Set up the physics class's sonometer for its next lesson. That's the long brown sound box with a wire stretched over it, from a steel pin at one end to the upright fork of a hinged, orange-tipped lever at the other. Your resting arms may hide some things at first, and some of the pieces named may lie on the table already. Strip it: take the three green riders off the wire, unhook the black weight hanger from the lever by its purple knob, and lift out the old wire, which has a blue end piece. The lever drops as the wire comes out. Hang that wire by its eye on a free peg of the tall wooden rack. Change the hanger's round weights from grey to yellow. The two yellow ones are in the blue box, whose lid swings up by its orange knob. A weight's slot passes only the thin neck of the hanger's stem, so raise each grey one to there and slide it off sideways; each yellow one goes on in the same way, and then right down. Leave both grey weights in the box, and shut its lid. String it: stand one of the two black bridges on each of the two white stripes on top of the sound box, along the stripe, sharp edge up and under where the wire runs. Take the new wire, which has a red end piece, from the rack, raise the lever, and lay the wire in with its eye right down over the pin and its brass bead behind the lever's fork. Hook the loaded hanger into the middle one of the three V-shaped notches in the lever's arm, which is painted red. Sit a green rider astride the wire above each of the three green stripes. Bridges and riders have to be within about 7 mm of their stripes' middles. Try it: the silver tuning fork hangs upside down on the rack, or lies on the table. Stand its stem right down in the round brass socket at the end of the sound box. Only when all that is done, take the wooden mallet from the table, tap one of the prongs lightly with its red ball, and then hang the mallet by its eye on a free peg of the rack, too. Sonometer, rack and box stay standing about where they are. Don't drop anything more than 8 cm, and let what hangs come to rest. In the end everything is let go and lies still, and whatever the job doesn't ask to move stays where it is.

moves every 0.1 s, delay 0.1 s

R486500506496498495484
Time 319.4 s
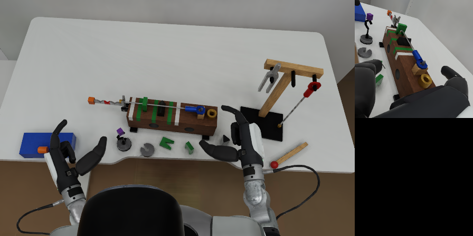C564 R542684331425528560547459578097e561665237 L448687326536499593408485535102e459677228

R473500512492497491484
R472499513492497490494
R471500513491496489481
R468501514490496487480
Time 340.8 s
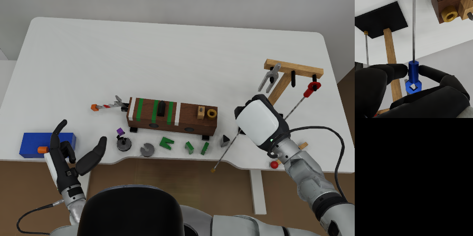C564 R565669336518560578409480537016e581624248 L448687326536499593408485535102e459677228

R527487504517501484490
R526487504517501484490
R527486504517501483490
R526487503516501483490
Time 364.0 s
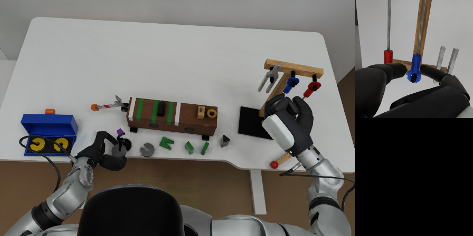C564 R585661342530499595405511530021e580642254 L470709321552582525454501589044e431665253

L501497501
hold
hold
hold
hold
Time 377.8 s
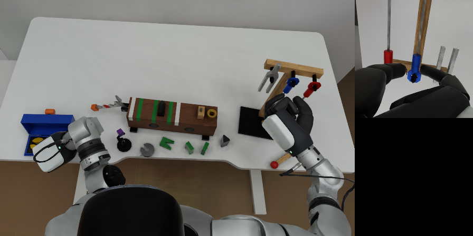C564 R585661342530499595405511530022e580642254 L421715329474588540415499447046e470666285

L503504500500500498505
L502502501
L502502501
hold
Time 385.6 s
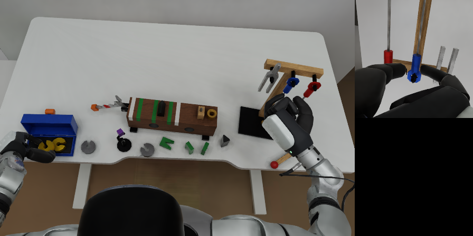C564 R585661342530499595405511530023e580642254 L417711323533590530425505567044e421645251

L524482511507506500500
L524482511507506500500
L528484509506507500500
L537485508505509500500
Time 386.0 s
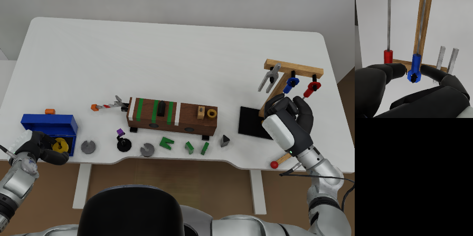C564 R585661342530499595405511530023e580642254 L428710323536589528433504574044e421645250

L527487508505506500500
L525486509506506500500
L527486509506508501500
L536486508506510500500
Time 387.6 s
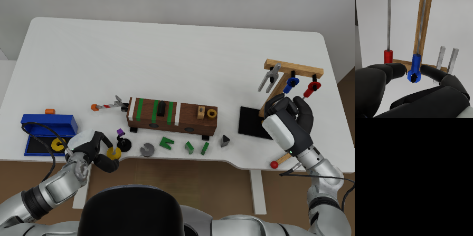C564 R585661342530499595405511530023e580642254 L466710319544589512462506592043e425655260

L508487512506501499500
L508487512506501499500
L508487512506501498500
L505488512506500498500
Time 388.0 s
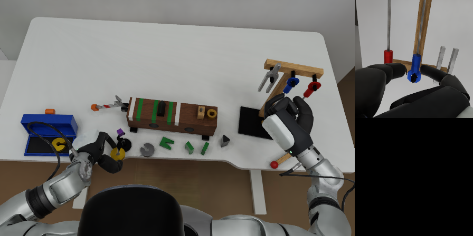C564 R585661342530499595405511530023e580642254 L469711318544589511465505594043e426656261

L502487513506499498500
L501486514506499498500
L501486513505499498500
L501486513505499498500
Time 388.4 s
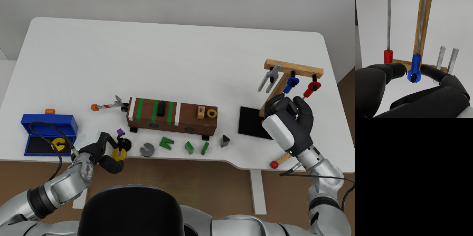C564 R585661342530499595405511530023e580642254 L470710319544589512465505594043e426657262

L501487512505499498500
L501490510504499498500
L501493507503499499500
L501496504
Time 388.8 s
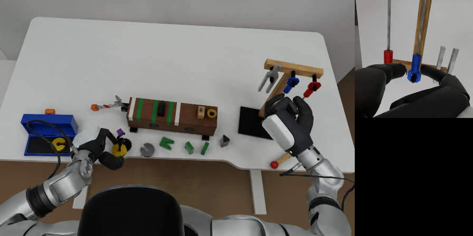C564 R585661342530499595405511530023e580642254 L470708321545588515465502594043e426657262

L499498502
L498499501
hold
hold
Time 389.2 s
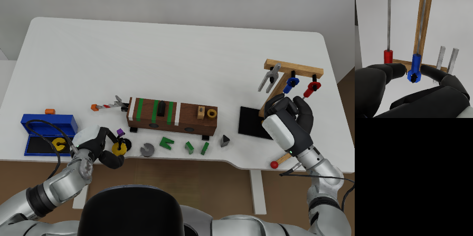C564 R585661342530499595405511530023e580642254 L470707322545588516464501593043e427657262

hold
hold
L502501501
L504500503499500500500
L504500508
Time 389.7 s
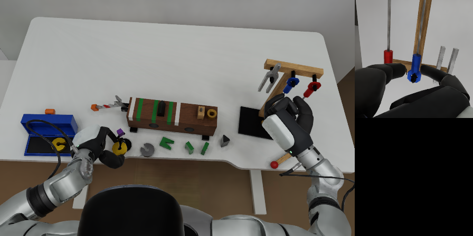C564 R585661342530499595405511530023e580642254 L471707323545587517464501593043e427657263

L502503509
L502504507
L501504507
L502502508
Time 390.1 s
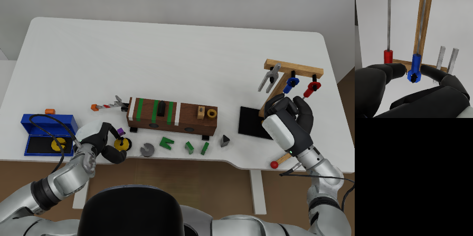C564 R585661342530499595405511530023e580642254 L471707326545588516464501593043e428657266

L502501508
L501501505
L501501506
L502501507
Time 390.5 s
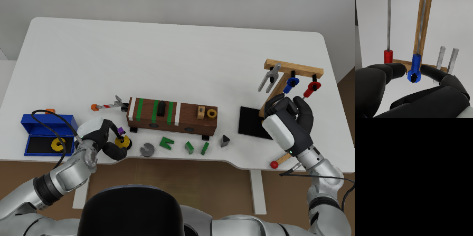C564 R585661342530499595405511530023e580642254 L472707328545588516464502593043e429657268

L502501506
L501501503
hold
hold
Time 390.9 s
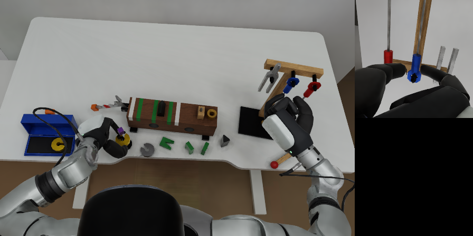C564 R585661342530499595405511530023e580642254 L472707329545588516464502593043e430657269

hold
L501499502
L501499503
L501500503
L501501502
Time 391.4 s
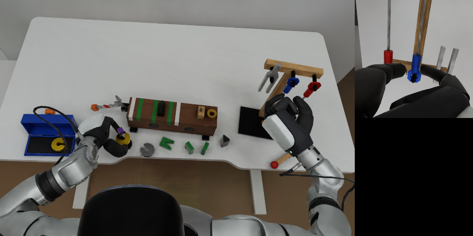C564 R585661342530499595405511530023e580642254 L472707330545588516464502593043e430657269

L501503501
L500505501
L500507501
L500508500
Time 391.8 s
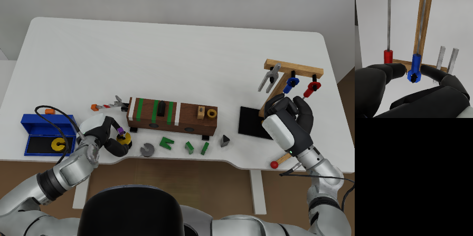C564 R585661342530499595405511530023e580642254 L472708331545588515464502593043e430658270

L499511499
L499512500
L500512500
L500508500
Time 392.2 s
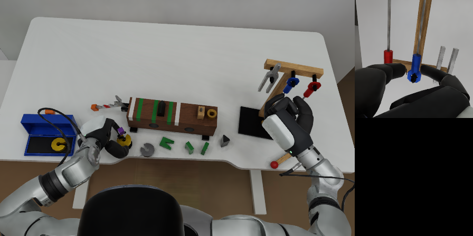C564 R585661342530499595405511530023e580642254 L472712330545588515464502593043e431659269

L500507500
L500507500
L499509499
L499509499
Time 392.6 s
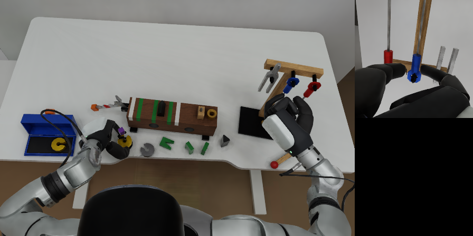C564 R585661342530499595405511530023e580642254 L472714331545588515464502593043e431660269

L500507499
L500504500500500500519
L500502500499500500519
L500501499499500500509
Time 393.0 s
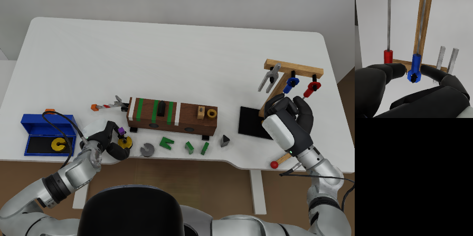C564 R585661342530499595405511530023e580642254 L472716331545588516464502593048e431660268

L499502498499499500505
L499502498499499500505
L500501499500500500505
hold
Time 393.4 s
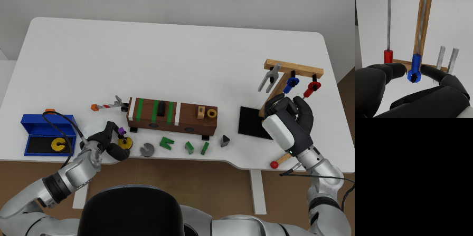C564 R585661342530499595405511530023e580642254 L472716330545588515464502593049e431660268

hold
hold
hold
L497494499
L494488498
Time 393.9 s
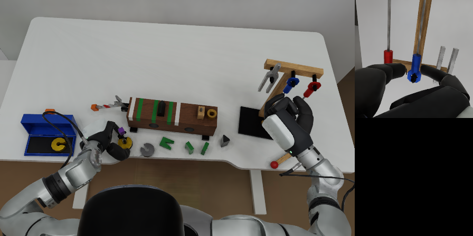C564 R585661342530499595405511530023e580642254 L472716331545588516464502593049e431660268

L491483496
L489481497
L479486496501495497500
L470493494502490495500
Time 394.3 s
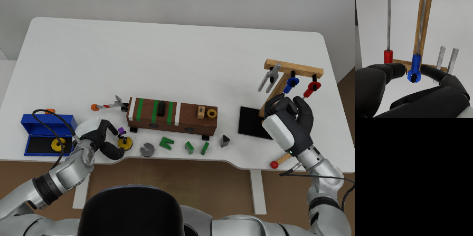C564 R585661342530499595405511530023e580642254 L468711329544588516464502593049e428657266

L474495497503490495500
L471493503505489495500
L470495502505489495500
L468499499503489496500
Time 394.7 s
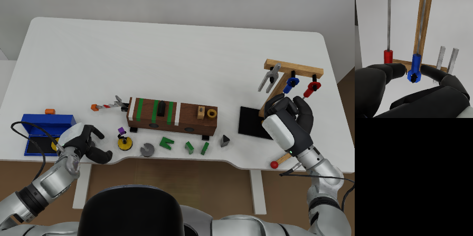C564 R585661342530499595405511530023e580642254 L456712325546586523451503587049e424654257

L480495504504493497500
L482496504503493498500
L483498502503494498500
L481500500502493498500
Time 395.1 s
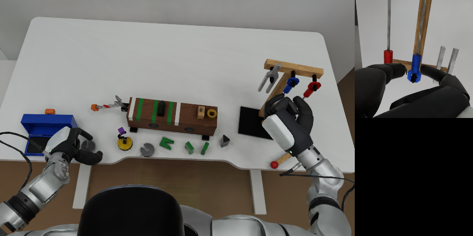C564 R585661342530499595405511530023e580642254 L449711325546584530444502583049e423652252

L483498502502495498500
L485498502501495499500
L486499501501496499500
L489500499501496499500
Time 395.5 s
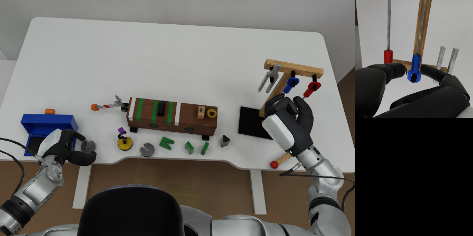C564 R585661342530499595405511530023e580642254 L445711325546582533440502580049e422651250

L487500500501496499500
L488499501501496499500
L489499501501497500500
L493499500
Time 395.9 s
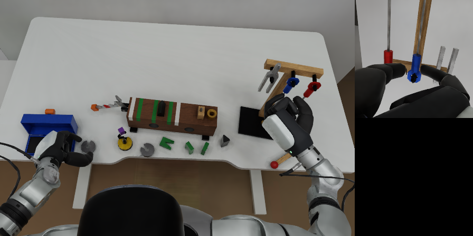C564 R585661342530499595405511530023e580642254 L442712325546581536437501578049e422650249

L494499500
L495500500
L496500500
L496500500
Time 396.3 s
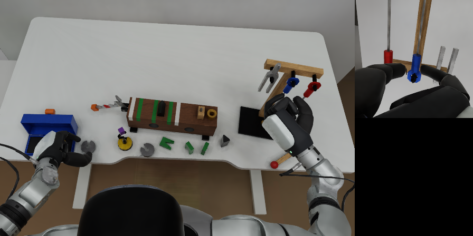C564 R585661342530499595405511530023e580642254 L442711325546581536437501577049e422650249

L496500500
L497501500
hold
hold
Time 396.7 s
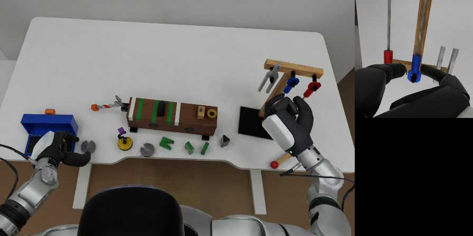C564 R585661342530499595405511530023e580642254 L441712325545581537436501577049e422651249

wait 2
L504504502
L507508504
L508511504
L503510503
